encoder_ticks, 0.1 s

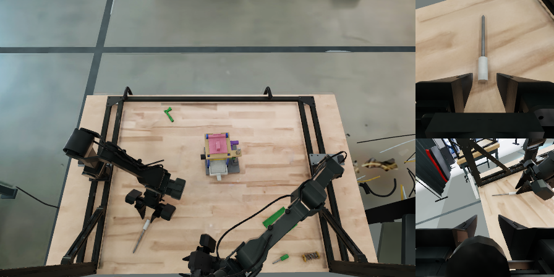R joints 40 144 130 -27 33 45, -344 95 147, 2 83 -55, 94 -20 -27, 39. L joints -16 105 48 -40 42 -82, -183 252 28, -62 26 -74, 38 92 0, 32. Camera -302 28 1027, 42 -1 -91, 0 -100 1
2503,3686,3523,1741,2424,2560,39,1868,3240,2596,1597,2526,1119,32

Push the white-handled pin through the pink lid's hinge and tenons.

2503,3686,3523,1741,2424,2560,39,1856,3246,2587,1621,2528,1099,32
